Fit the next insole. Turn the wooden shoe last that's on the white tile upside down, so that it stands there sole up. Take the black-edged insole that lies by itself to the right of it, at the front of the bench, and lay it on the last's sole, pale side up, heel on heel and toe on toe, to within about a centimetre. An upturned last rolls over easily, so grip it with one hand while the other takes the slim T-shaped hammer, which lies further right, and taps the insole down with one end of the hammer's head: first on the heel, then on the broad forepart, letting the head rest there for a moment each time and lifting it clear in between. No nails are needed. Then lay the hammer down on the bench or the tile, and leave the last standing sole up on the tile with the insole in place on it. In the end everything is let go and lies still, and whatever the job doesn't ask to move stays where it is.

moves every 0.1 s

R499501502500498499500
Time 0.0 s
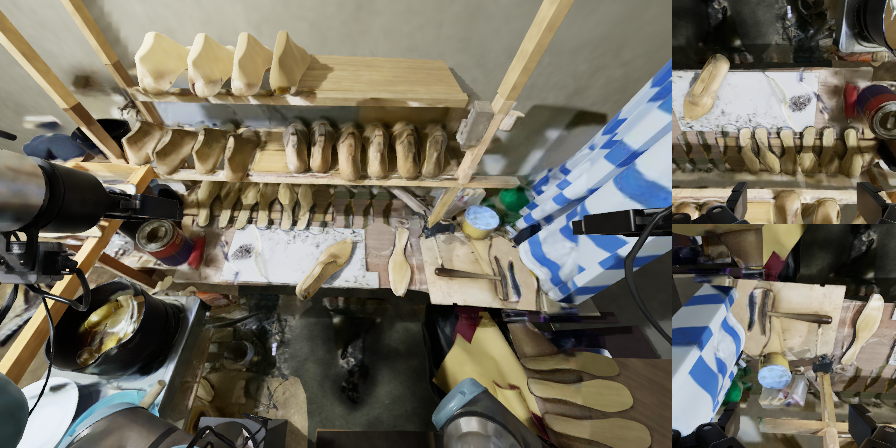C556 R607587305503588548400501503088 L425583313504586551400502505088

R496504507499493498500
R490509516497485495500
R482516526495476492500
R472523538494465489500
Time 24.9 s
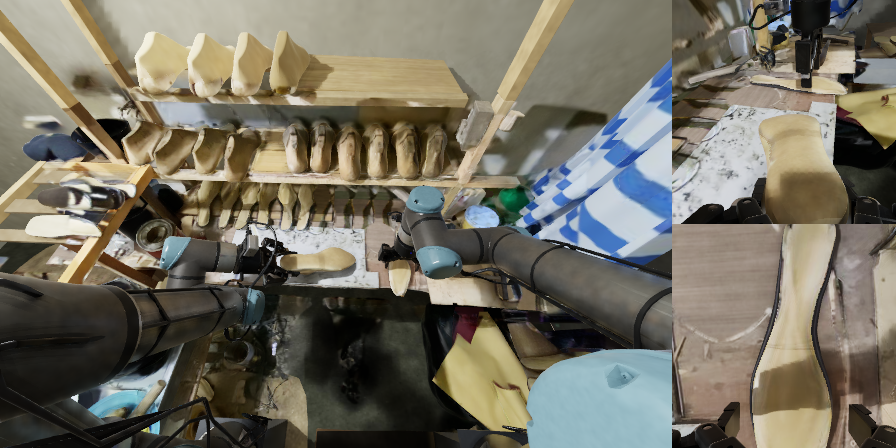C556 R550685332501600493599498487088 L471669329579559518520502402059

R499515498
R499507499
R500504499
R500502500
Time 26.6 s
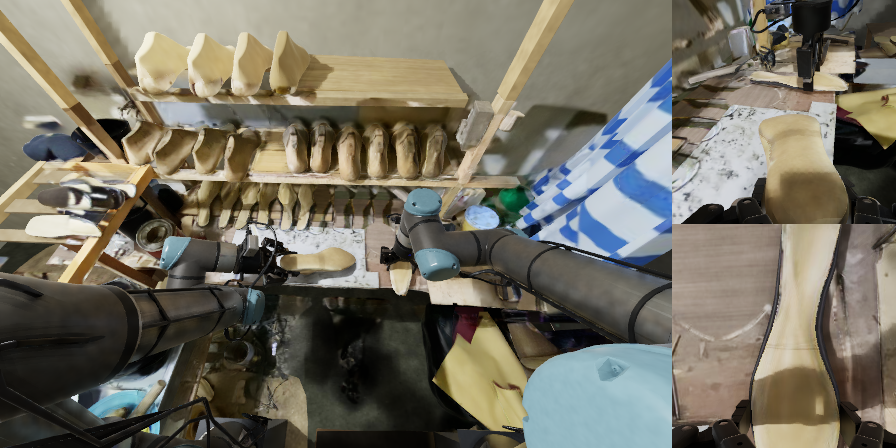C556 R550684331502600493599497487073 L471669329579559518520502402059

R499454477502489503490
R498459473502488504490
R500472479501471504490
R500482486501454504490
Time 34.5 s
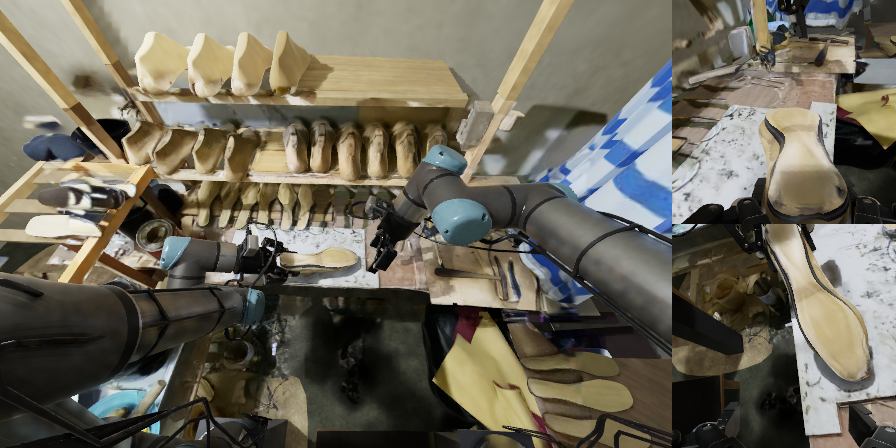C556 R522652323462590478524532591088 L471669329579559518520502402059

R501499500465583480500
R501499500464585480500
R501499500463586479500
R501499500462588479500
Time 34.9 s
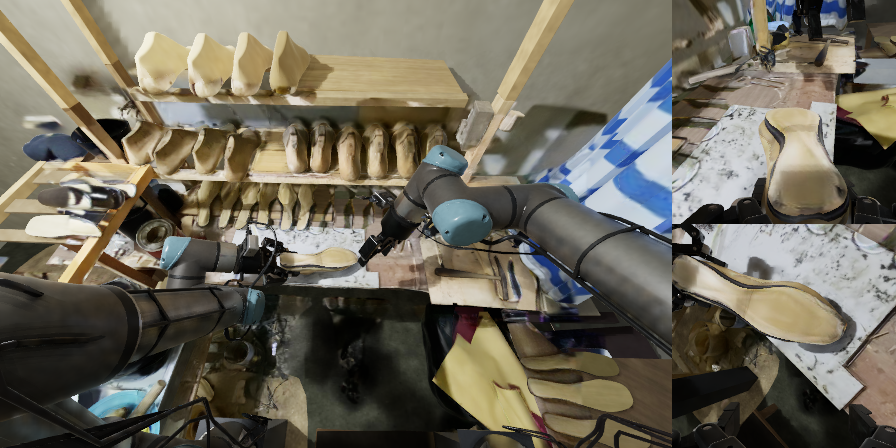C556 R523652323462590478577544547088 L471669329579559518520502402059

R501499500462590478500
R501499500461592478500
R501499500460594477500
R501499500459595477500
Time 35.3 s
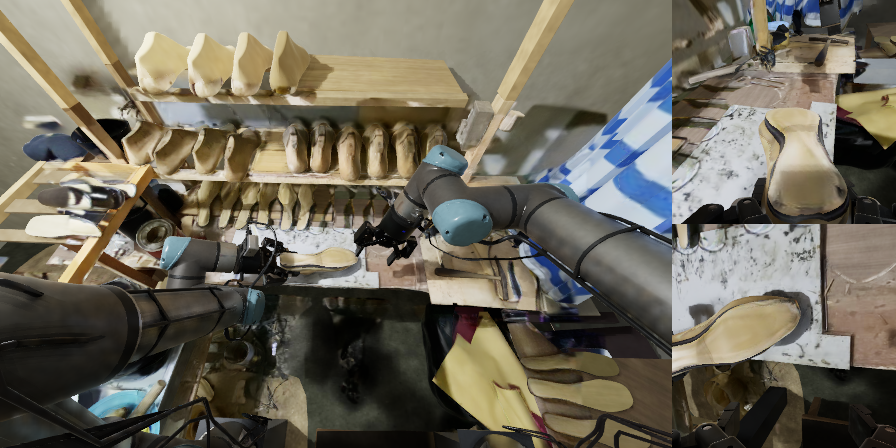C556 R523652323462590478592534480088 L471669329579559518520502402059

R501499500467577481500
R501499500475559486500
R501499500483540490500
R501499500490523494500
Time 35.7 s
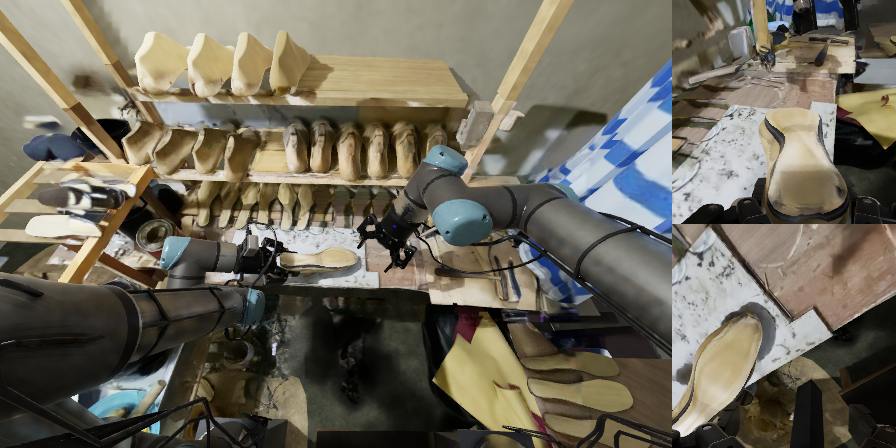C556 R523652323462590478571513431088 L471669329579559518520502402059

R501499500495512497500
R501499500498505499500
hold
hold
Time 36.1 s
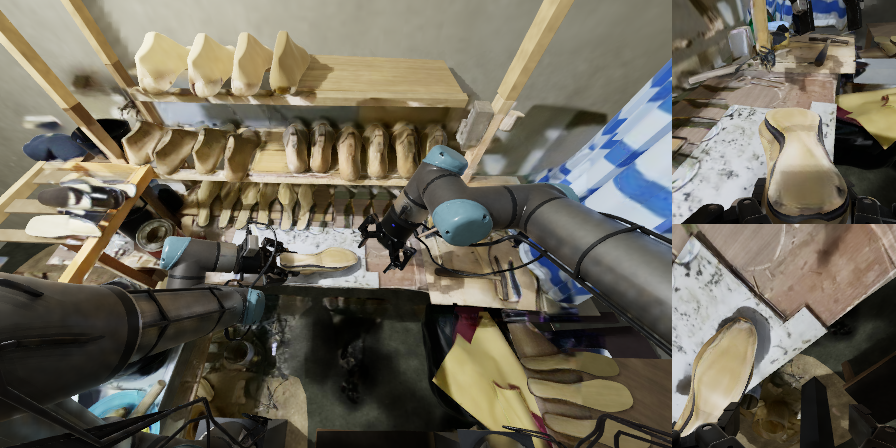C556 R523652323462590478566510426088 L471669329579559518520502402059

hold
R506502502500502498500
R521512505500507492500
R544525509500514484500
R572538513501522475500
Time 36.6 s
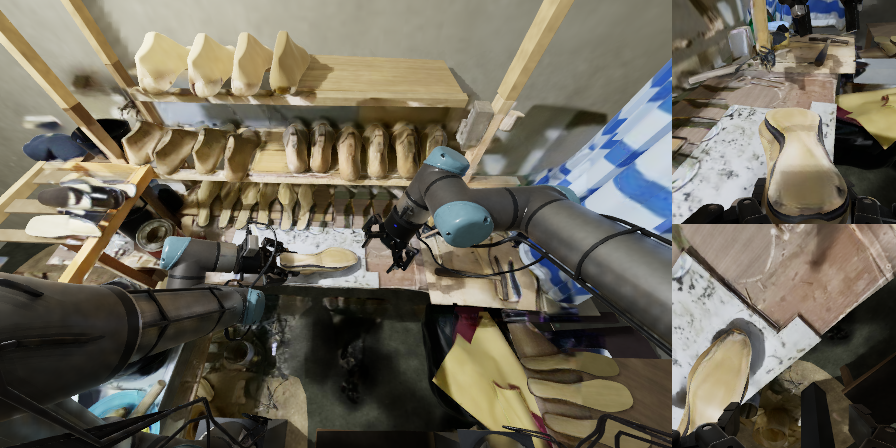C556 R527654324466592480563506422088 L471669329579559518520502402059

R598548515502530467500
R620552515504538460500
R599541511503531468500
R608537508505535465500
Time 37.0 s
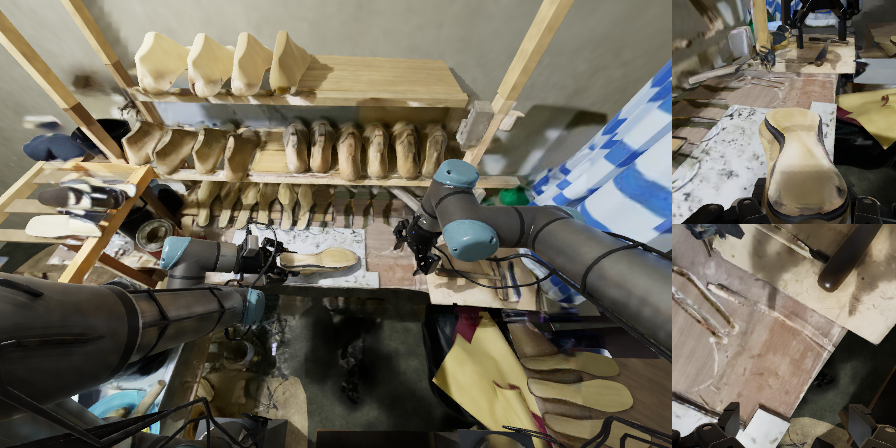C556 R552666328489599488540493409088 L471669329579559518520502402059

R613531504507538464500
R620526500510541462500
R619520495512541463500
R605512492512537467500
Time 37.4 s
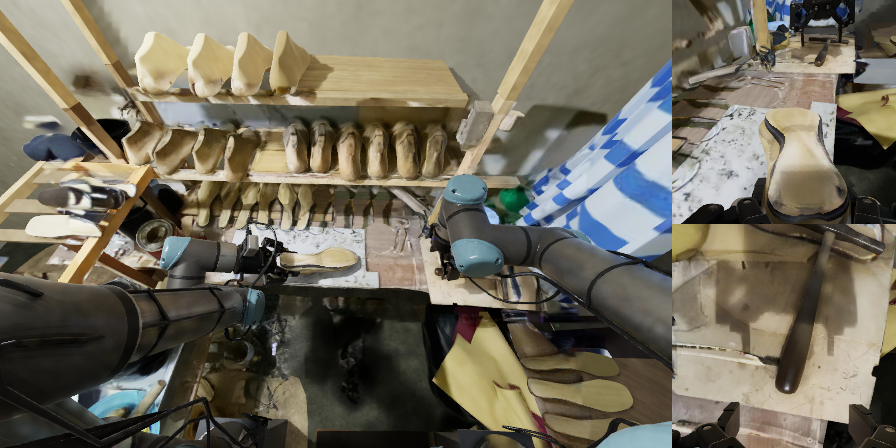C556 R579673328516599494507493400088 L471669329579559518520502402059

R581507492510529474500
R553503493507519483500
R531501495504511490500
R516500497502506495500
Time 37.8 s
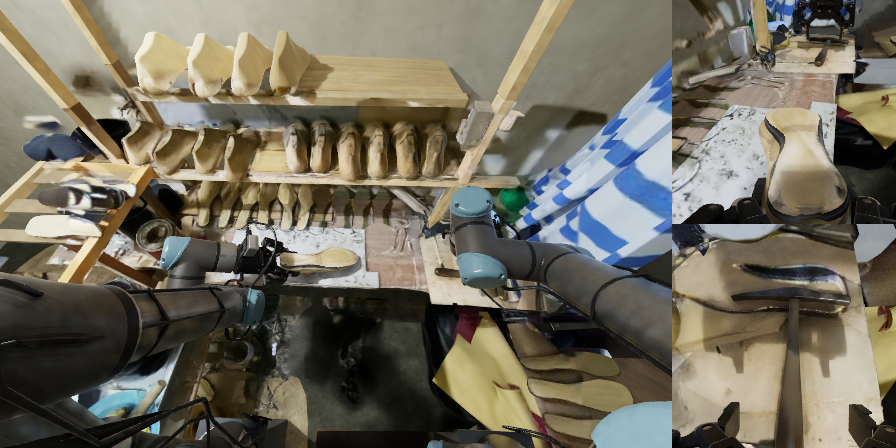C556 R594674326532595496487500401088 L471669329579559518520502402059

R508500499501503497500
R504500500
R502500500
hold
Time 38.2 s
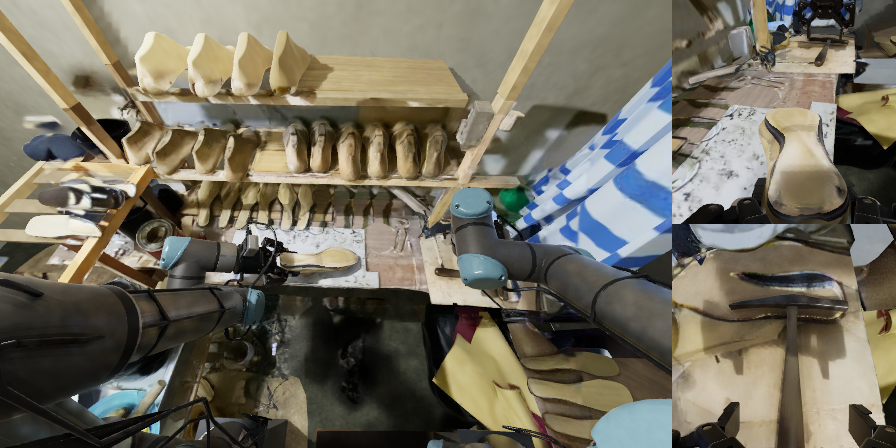C556 R596674326533594496485501401088 L471669329579559518520502402059

hold
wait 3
R505511500
R515530500500501499500
R521539499
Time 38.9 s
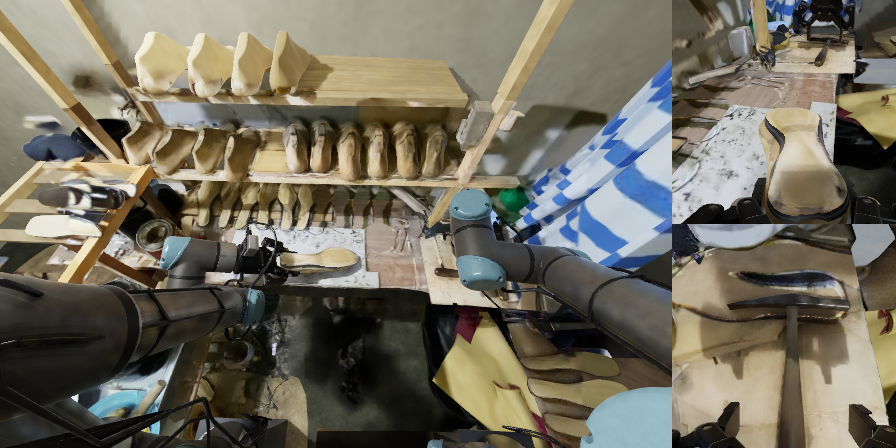C556 R597676326534594496485501401088 L471669329579559518520502402059

R519534499
R514524498
R508514499
R504507499
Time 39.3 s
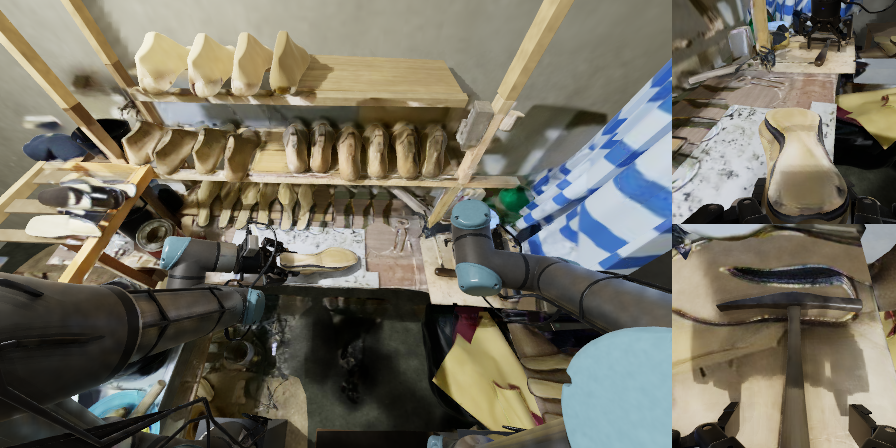C556 R600683326534594496484501401088 L471669329579559518520502402059

R503503500
R502501500
hold
hold
hold
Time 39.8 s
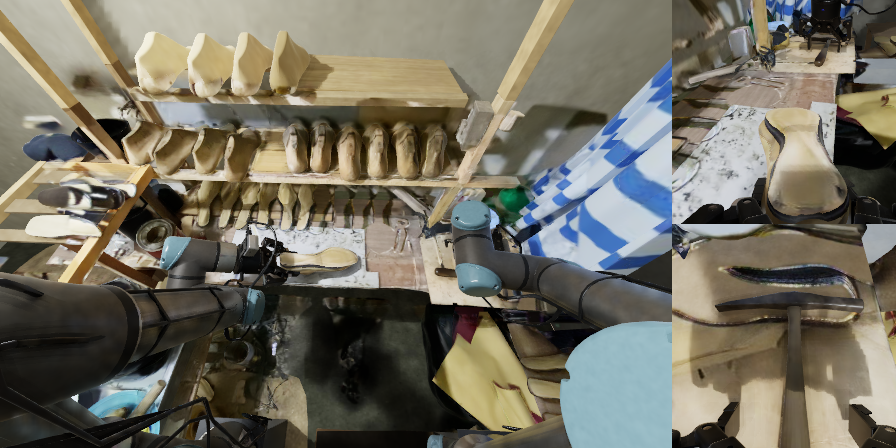C556 R601684326534594496484501401088 L471669329579559518520502402059

R501500500500500499460
R501500500500500499460
R500500500500500499460
hold
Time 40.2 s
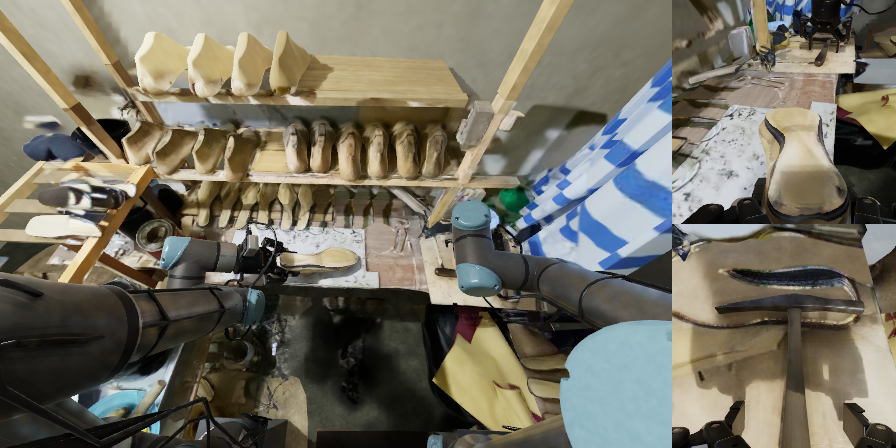C556 R601683326535594496484501401073 L471669329579559518520502402059

R499500500500500500460
R499500500500500500460
R500500500500500500460
R500500500500500500460
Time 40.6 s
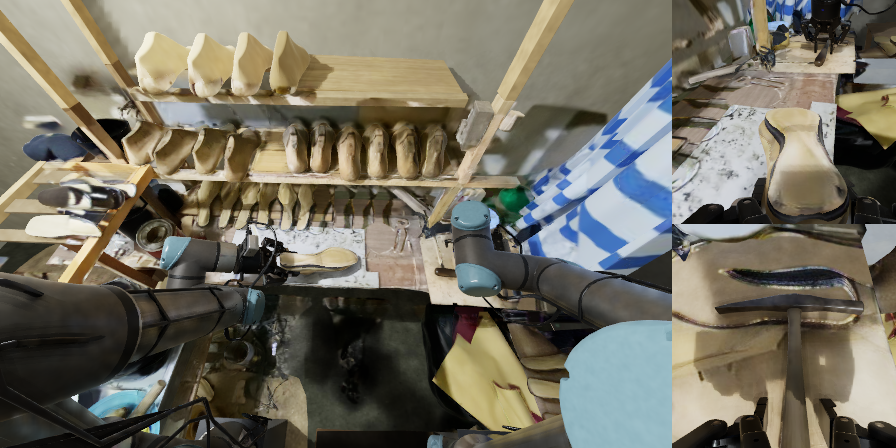C556 R601683326535594495484501401040 L471669329579559518520502402059

R500500500500500500460
R500500500500500500466
R499491495500500500476
R498482491500500500476
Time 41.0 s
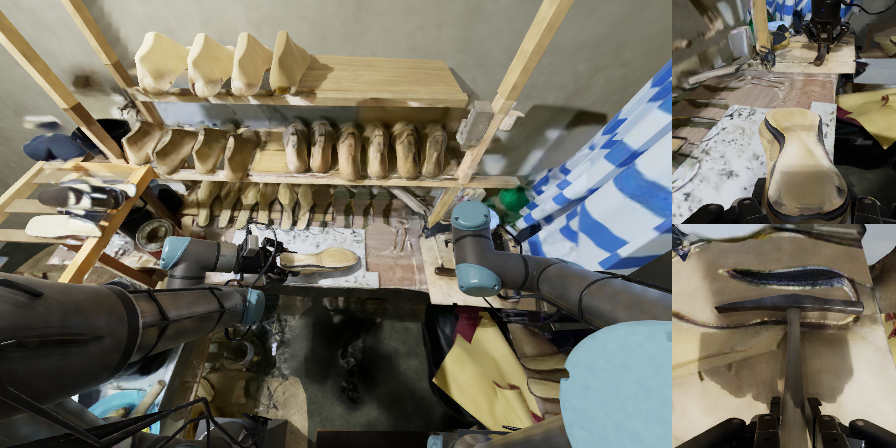C556 R601683326535594495484501401024 L471669329579559518520502402059

R487467481504496500476
R478455473509493499490
R464449466514489498490
R453447462519486497490
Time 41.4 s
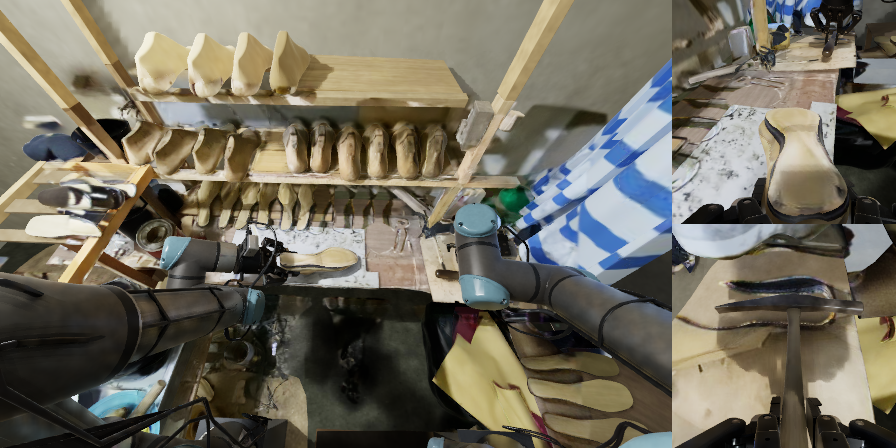C556 R597674320536593503489507401024 L471669329579559518520502402059

R446447460522483497490
R442447459524482497490
R448454464522483497490
R455461469519486498490
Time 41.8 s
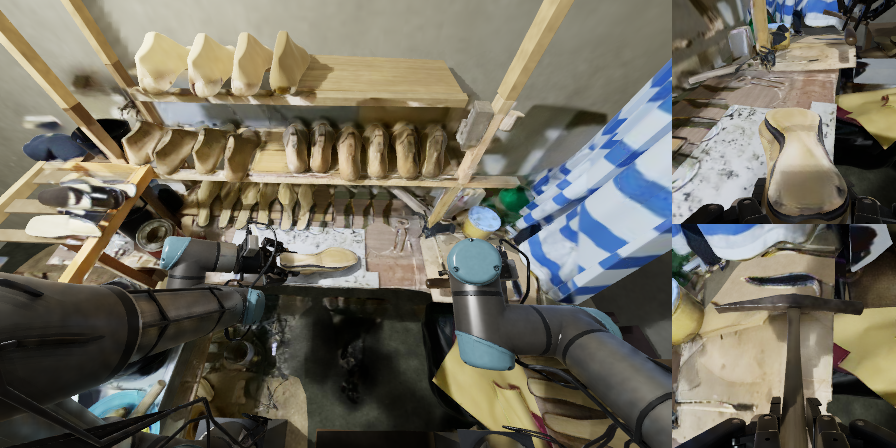C556 R584661311536590525503525403024 L471669329579559518520502402059

R469473478505469492490
R480483486492453484490
R489490492480436476490
R494495496473426471490
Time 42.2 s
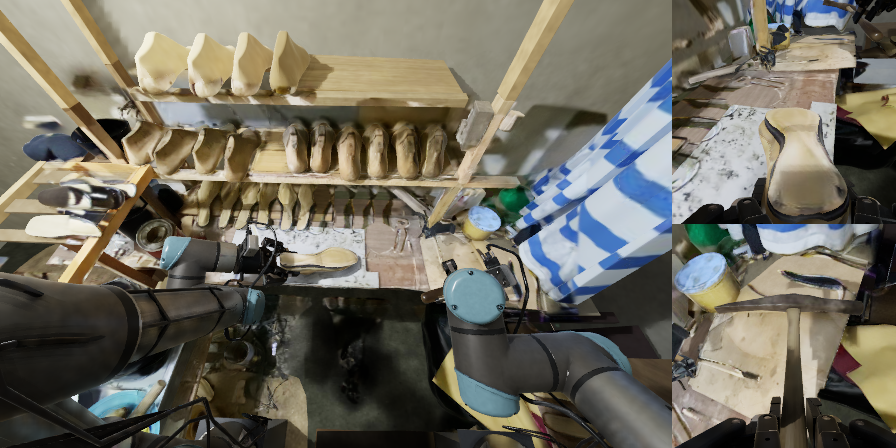C556 R578656306535587535538521410024 L471669329579559518520502402059

R497497498469420468490
R498498499467417466490
R499499500466415465490
R499499500465412464490
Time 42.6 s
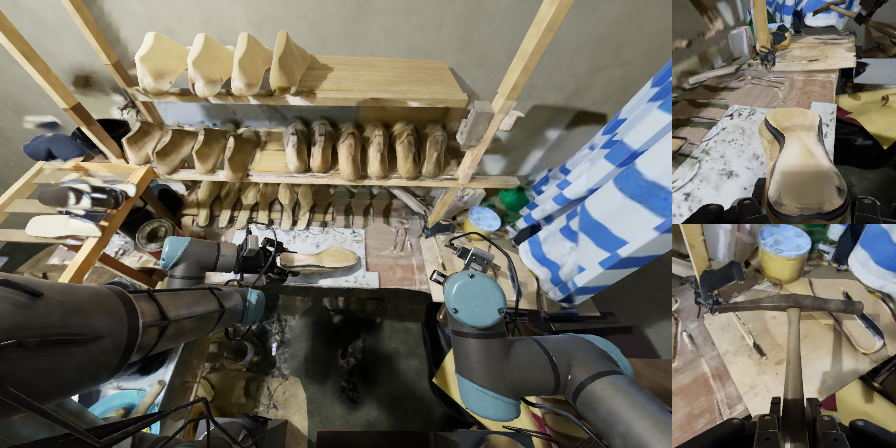C556 R578656306535587535585487448024 L471669329579559518520502402059

R499500500472430471490
R499500500479448479490
R499499500486465486490
R500499500492481492490
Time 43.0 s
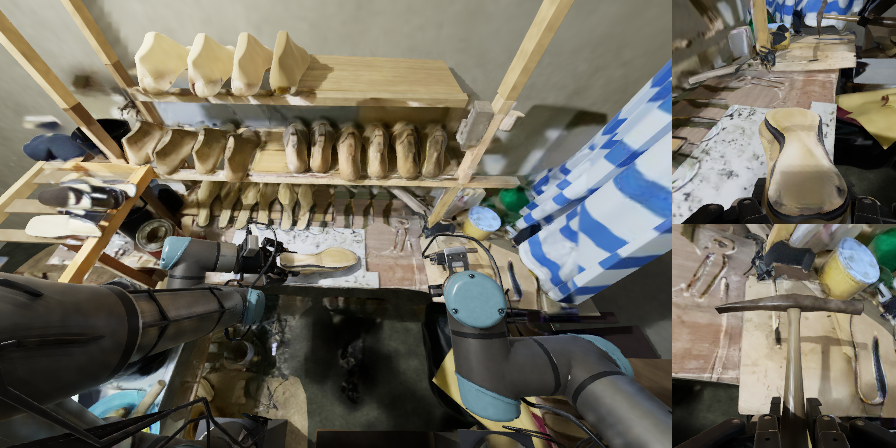C556 R577656306535587536593464496024 L471669329579559518520502402059

R500499500496490496490
R500499501498496498490
hold
hold
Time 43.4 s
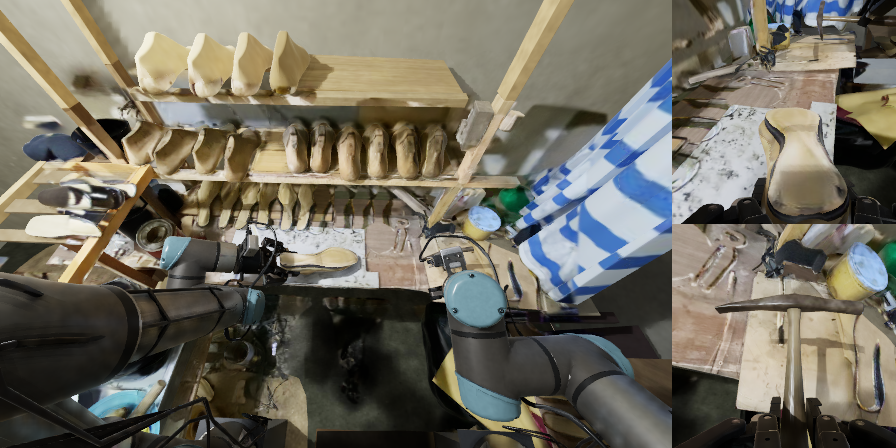C556 R577656306535587535592461503024 L471669329579559518520502402059

hold
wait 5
R497499502501498499490
R491495511502493497490
R480489524504486494490
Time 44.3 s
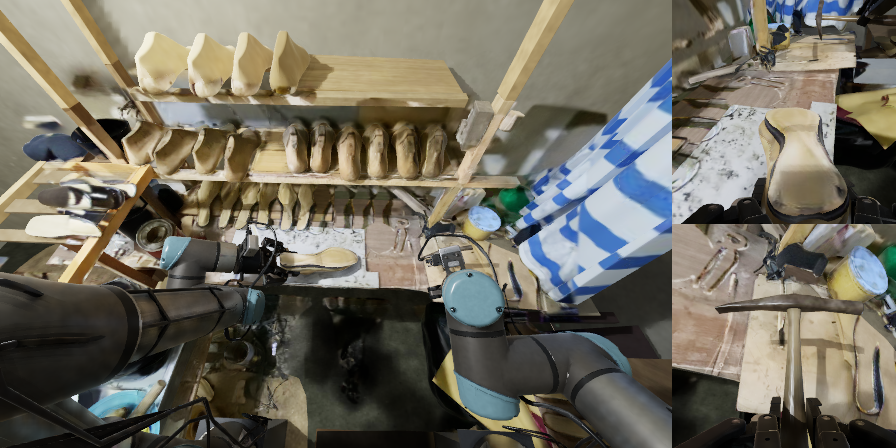C556 R577655307536586536592460504024 L471669329579559518520502402059

R465483539507477490490
R447477551510469486490
R428473559512462482490
R409470561515458478490
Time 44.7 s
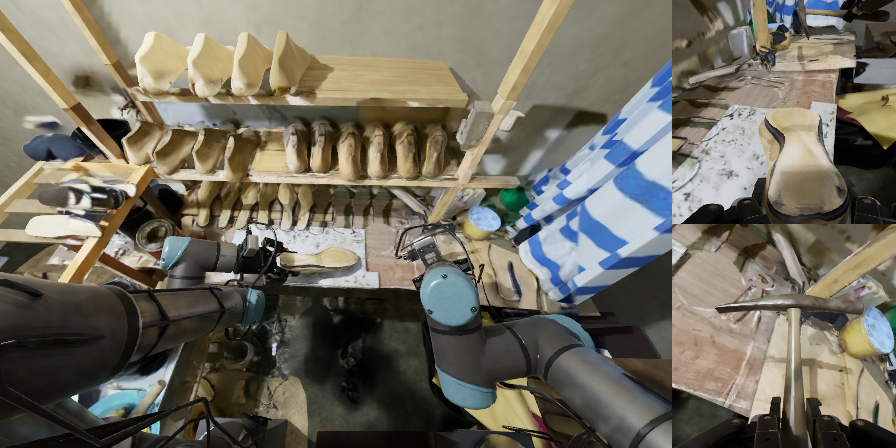C556 R565650318534579551584450522024 L471669329579559518520502402059

R392470558517455476490
R377471549519454475490
R402479533515465481490
R396482522516466481490
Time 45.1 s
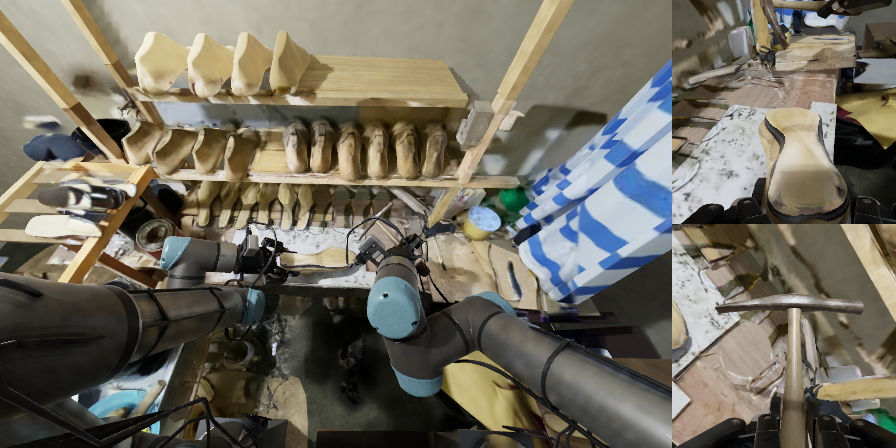C556 R539644331526565572561431540024 L471669329579559518520502402059

R393485510517467481490
R387487500518467481490
R387490490518469481490
R396494482517472483490
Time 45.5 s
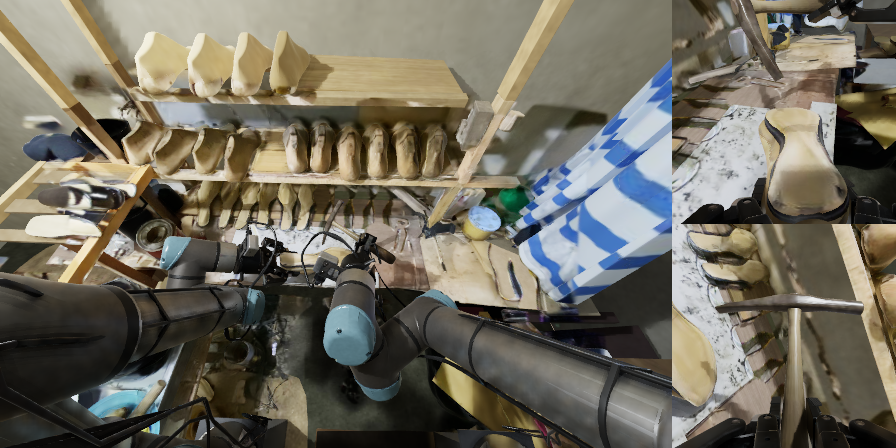C556 R513640332513550585537418543024 L471669329579559518520502402059

R413497479515478486490
R436499480511484490490
R459500486508490494490
R477501491504494497490
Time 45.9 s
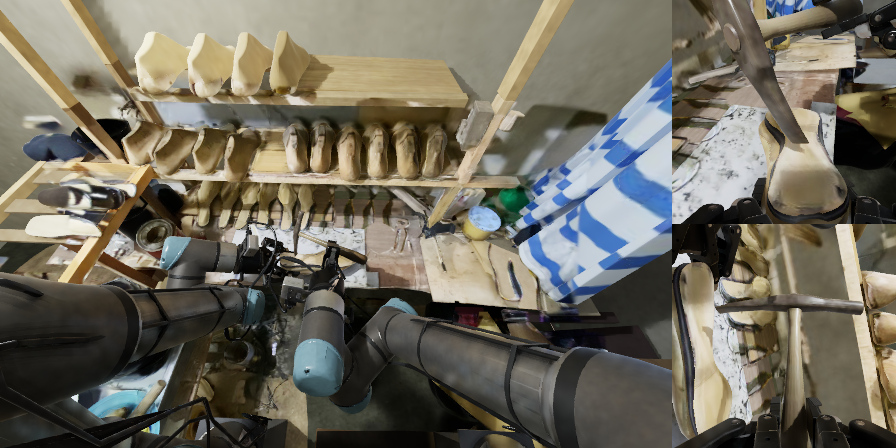C556 R496640328504540591523411539024 L471669329579559518520502402059

R488501495502497498490
R495500498
R498500499
hold
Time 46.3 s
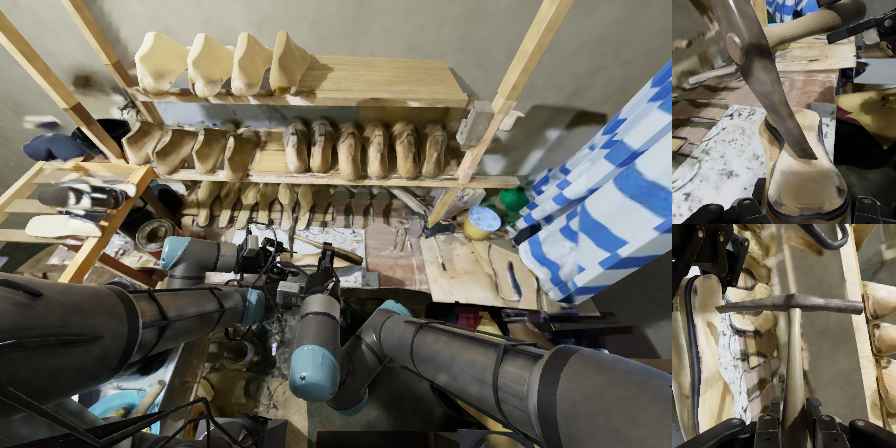C556 R494640327502539592521410538024 L471669329579559518520502402059

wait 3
R500502500
R499503500501500500490
R499503500
R499504500502500500490
R499504500
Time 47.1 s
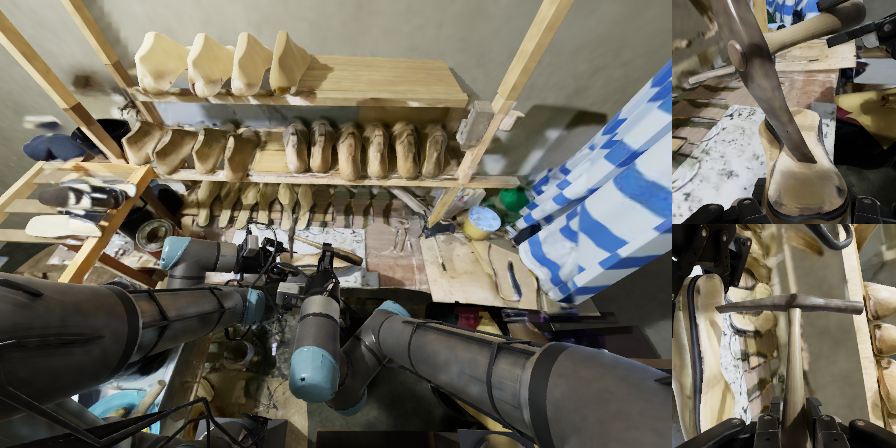C556 R494641327503538592521409537024 L471669329579559518520502402059

R499504499502501500490
R499504499
R499503499502501499490
R499503500
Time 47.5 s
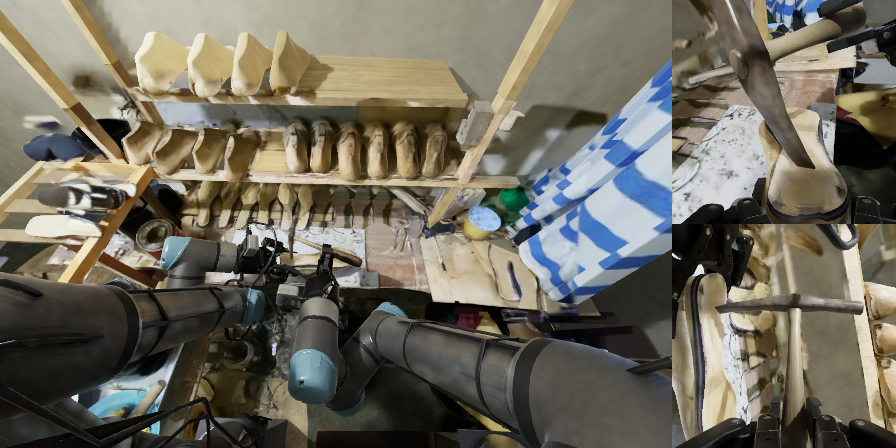C556 R494642327503537593521409536024 L471669329579559518520502402059

R499503500
R499503500
R498503500
R498503499
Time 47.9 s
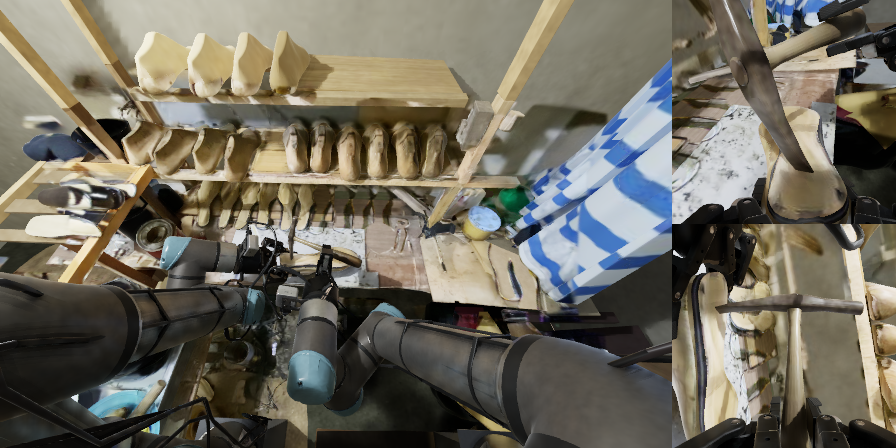C556 R493642327504536593520408535024 L471669329579559518520502402059

R498503499
R499502499
hold
hold
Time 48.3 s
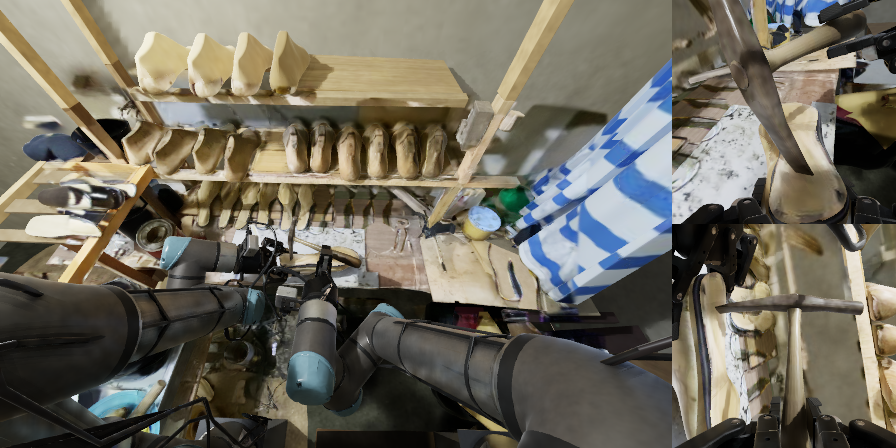C556 R493643327504536593520408535024 L471669329579559518520502402059

hold
hold
hold
hold
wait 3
